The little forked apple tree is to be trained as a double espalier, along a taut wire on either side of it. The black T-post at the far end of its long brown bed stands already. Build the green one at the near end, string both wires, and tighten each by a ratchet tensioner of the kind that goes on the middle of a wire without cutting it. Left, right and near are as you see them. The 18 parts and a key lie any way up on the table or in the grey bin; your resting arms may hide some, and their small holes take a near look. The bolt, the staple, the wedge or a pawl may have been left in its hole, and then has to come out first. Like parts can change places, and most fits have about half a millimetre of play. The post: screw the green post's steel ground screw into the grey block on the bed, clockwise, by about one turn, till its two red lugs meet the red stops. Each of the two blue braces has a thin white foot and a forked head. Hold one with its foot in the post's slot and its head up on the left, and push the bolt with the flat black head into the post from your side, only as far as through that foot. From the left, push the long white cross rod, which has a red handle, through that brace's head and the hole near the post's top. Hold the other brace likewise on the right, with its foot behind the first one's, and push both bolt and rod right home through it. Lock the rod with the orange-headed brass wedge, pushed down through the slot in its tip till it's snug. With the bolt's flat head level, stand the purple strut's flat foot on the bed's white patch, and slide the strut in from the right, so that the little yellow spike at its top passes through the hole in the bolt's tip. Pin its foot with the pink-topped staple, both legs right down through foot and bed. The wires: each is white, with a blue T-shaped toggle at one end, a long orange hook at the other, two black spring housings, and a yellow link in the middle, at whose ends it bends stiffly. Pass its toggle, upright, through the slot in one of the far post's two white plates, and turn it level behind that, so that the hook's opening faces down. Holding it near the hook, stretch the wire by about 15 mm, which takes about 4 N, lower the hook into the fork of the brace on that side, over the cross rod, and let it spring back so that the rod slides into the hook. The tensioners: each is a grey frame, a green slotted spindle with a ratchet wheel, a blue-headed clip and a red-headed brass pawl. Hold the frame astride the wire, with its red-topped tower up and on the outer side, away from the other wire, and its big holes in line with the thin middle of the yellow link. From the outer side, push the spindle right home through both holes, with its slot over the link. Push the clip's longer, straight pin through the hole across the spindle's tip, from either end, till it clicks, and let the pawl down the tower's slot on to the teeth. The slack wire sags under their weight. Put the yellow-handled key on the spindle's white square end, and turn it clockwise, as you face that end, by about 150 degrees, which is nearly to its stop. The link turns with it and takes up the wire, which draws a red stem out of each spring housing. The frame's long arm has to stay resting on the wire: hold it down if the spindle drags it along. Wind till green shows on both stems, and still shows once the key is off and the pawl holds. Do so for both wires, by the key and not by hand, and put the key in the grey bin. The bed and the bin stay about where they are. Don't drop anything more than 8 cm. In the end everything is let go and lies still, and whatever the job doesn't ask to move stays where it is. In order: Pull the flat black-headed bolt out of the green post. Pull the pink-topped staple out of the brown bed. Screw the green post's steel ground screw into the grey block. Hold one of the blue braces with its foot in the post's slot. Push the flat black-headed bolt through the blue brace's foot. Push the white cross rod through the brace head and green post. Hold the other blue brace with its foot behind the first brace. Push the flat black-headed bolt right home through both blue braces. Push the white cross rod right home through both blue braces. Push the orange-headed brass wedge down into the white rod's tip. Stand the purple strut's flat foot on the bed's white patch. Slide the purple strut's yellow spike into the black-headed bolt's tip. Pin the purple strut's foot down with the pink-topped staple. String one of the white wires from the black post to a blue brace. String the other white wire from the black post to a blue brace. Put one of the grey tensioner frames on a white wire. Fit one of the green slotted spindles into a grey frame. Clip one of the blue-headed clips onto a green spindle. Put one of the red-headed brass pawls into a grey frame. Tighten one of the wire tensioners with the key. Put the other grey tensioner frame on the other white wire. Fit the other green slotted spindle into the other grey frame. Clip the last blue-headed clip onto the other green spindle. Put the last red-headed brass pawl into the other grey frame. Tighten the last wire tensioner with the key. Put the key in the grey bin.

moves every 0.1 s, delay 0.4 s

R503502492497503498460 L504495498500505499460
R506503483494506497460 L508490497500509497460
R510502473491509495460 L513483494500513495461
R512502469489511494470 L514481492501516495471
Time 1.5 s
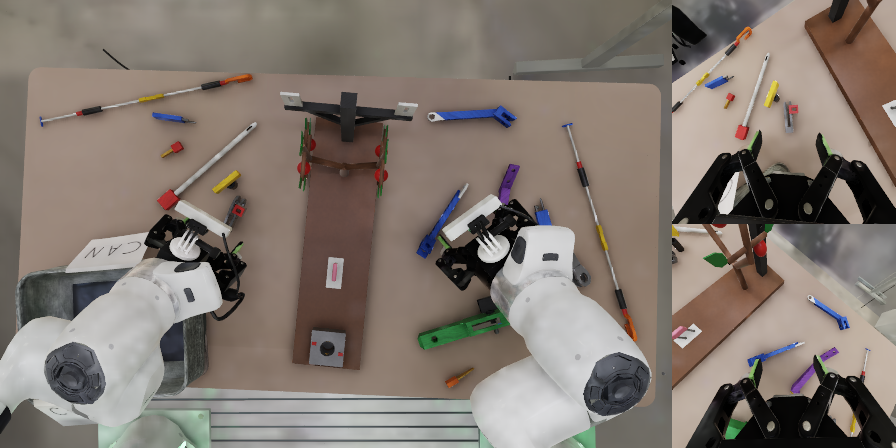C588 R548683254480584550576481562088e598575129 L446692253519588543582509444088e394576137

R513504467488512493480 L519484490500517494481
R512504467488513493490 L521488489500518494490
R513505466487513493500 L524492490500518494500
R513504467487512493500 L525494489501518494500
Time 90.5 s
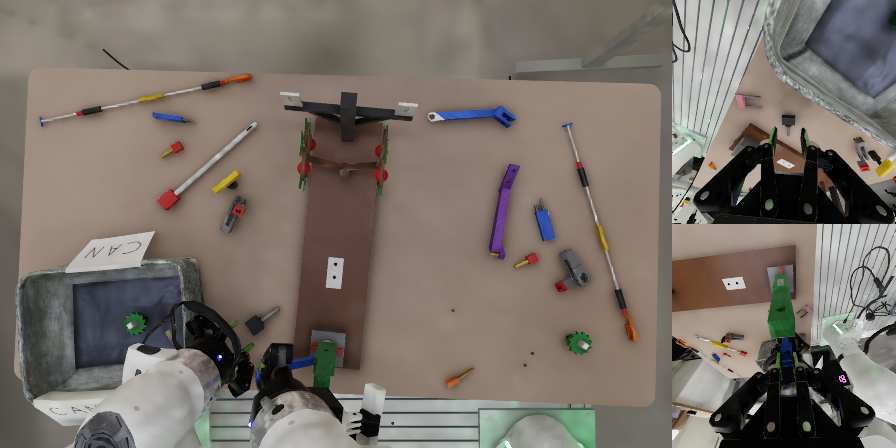C588 R471655200468595504488500401021e591575132 L454695207515598510444500583042e421598088

L499503501e504503499
L499501501
hold
hold
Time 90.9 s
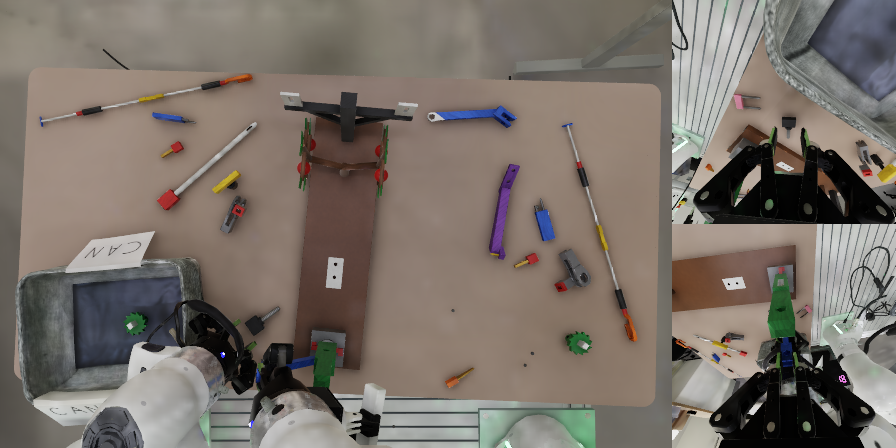C588 R471655200468595504488500401021e591575132 L454697207515598509444500583042e421597089

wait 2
L501508500
L502517501
L503523503
L503521505
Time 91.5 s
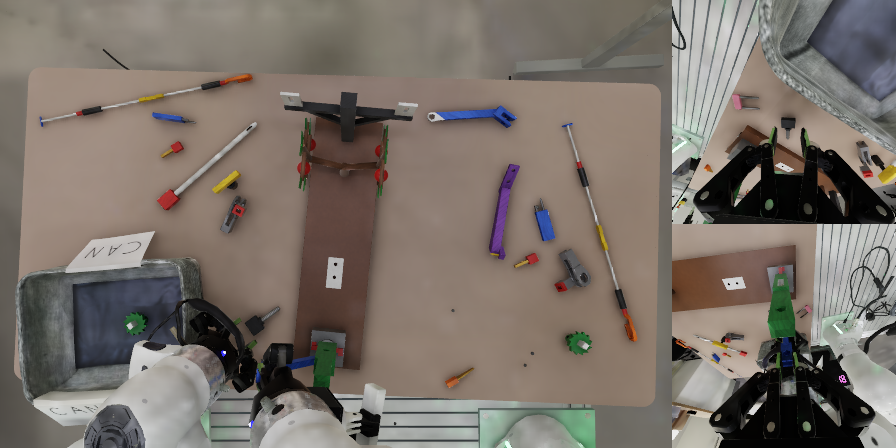C588 R471655200468595504488500401021e591575132 L454697207514598510444500583042e422597089

L502513504
L502508502
L502506502
L502505502500500500460
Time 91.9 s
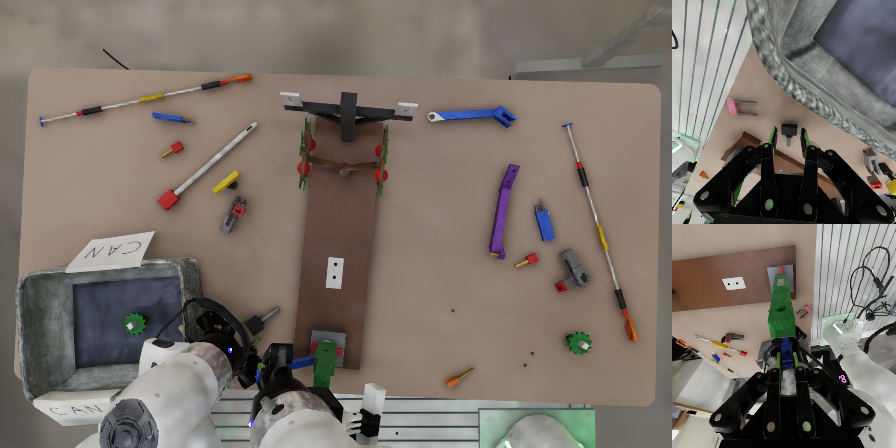C588 R471655200468595504488500401021e591575132 L455705207514598510443500582042e423595092

L500503502500500500460
L500500502500501500460
L500499501501501500470
L500499501501500500470
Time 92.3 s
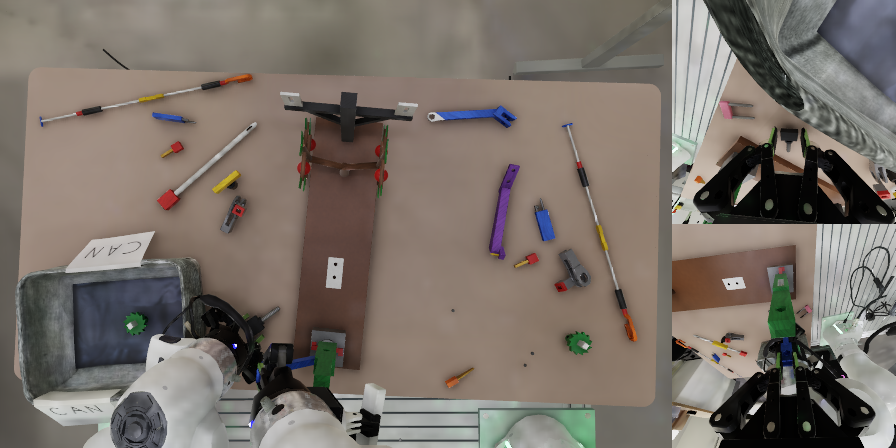C588 R471655200468595504488500401021e591575132 L456708208514599510443500582040e424594095

L500500501500500500470
hold
hold
hold
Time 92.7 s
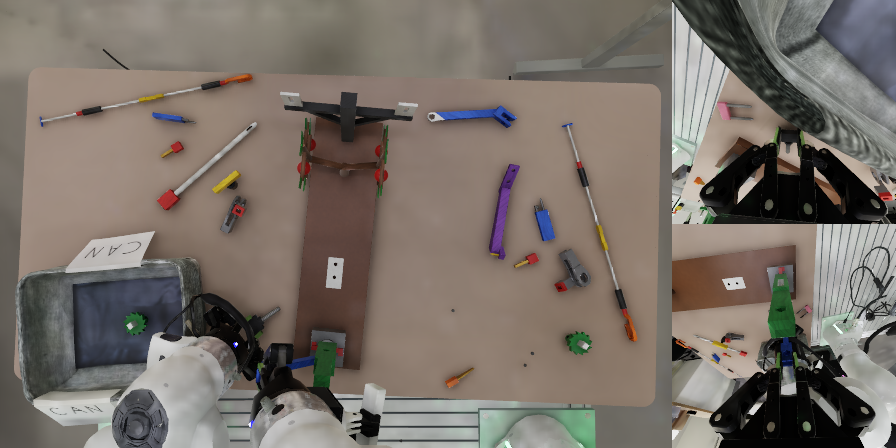C588 R471655200468595504488500401021e591575132 L456708208514598510444499583030e425593096

hold
L500495500
L501490500
L501485500
L500484499
L499491498e501509488
L500497498e502506493
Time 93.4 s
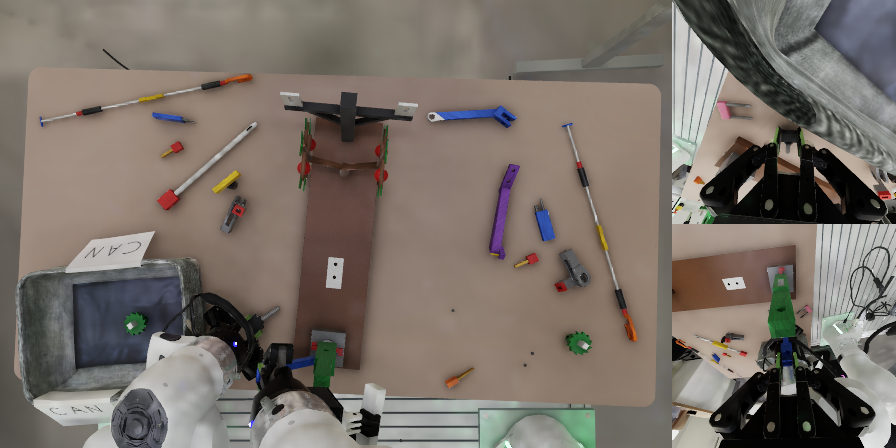C588 R471655200468595504488500401021e591575132 L456705208514598510444500583029e424594095

hold
hold
hold
hold
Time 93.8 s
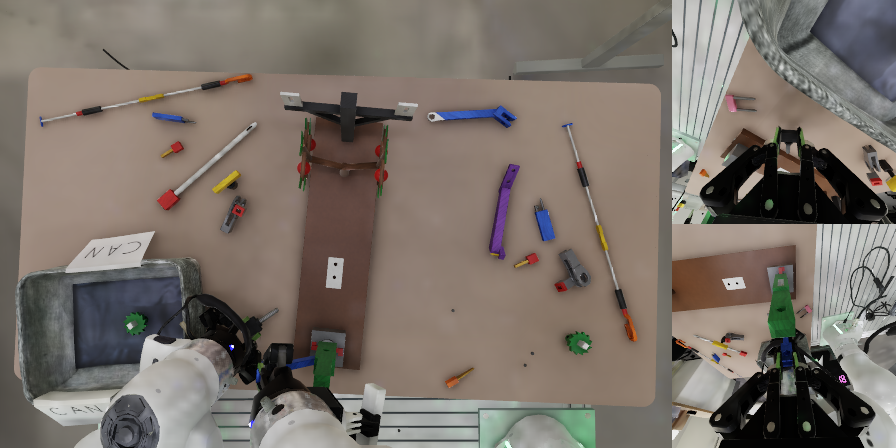C588 R471655200468595504488500401021e591575132 L456702208514599510444500583029e424595093

L501498504501505500490
L501496508500510500490
L502493514500514500490
L503492516499517500490
L503491517499518500490
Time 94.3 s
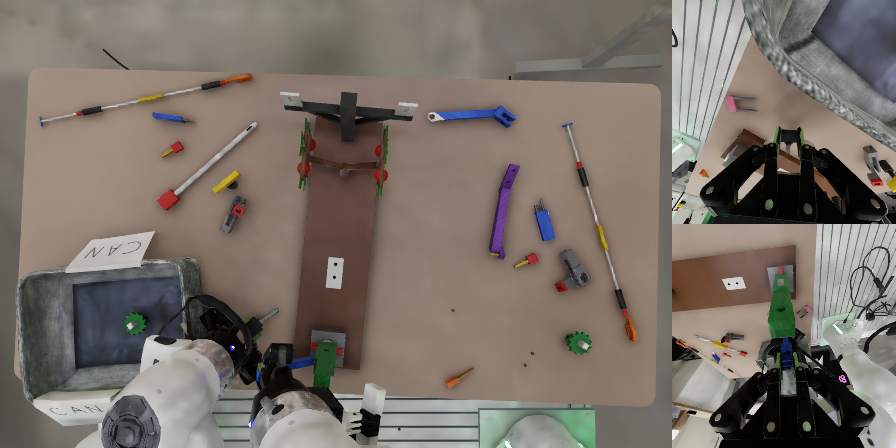C588 R471655200468595504488500401021e591575132 L456702208514598510447499585029e424595094

L503491516499519500490
L503491517499519500490
L504492517499519500490
L503494517499519500490
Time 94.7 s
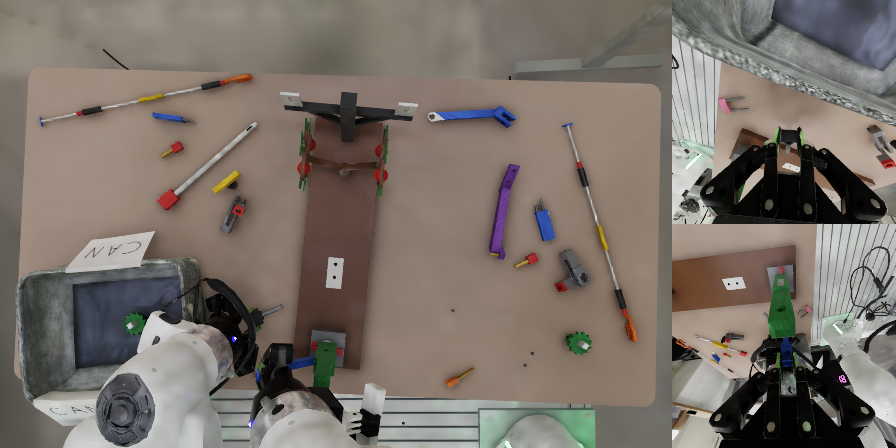C588 R471655200468595504488500401021e591575132 L457699214516598507468499595029e425591101

L504494517499519500490
L503496519499519500490
L504497519499519500490
L504500519499519500490
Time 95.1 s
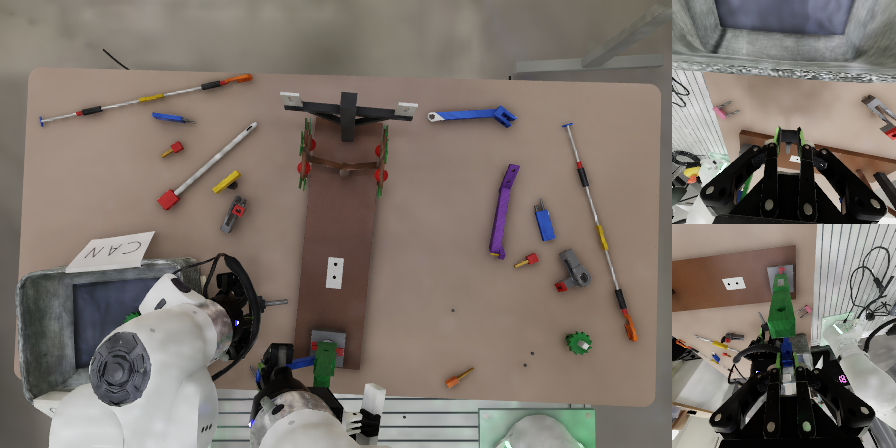C588 R471655200468595504488500401021e591575132 L459695222517599501501499600029e423584115

L504502519499519500490
L504504519500519500490
L503505520500519500490
L503507518500518500490
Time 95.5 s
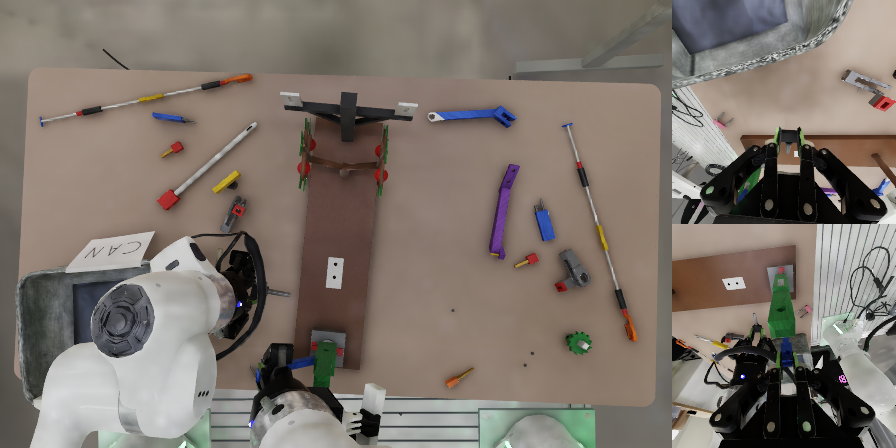C588 R471655200468595504488500401021e591575132 L461694229517598495526500597029e419580127

L504509518499518500490
L503514513500514500490
L502517509500509500490
L501516504500505500490
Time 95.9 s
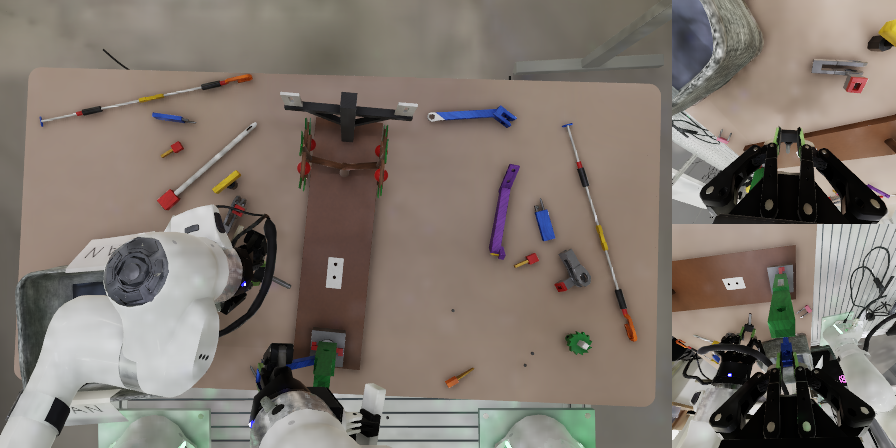C588 R471655200468595504488500401021e591575132 L463696237515598490555500584029e412578144

L502512502
L501510502
L500509501
L500506500
